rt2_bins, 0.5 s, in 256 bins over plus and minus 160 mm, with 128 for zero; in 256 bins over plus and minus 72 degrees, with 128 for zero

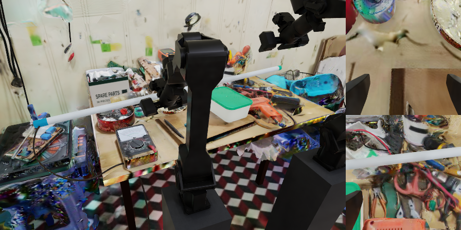R 356 -228 277, 77 0 -64, 1 -100 1, 86. L 375 214 67, 58 13 -81, 23 -97 1, 68. Camera -321 391 473, 82 -26 -51, -31 -95 0

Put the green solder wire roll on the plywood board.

0 128 128 128 128 128 128 0 165 162 112 131 113 129 54
